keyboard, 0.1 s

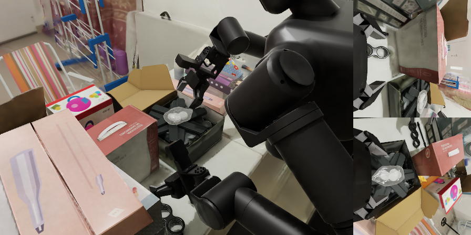R 23 633 864, -54 83 -17, -38 -6 93, 107. L -40 699 549, -54 60 59, 74 1 67, 107. Camera 830, 0 64 77, 100 0 0

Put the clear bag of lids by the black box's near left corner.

R> a3 f9 s2
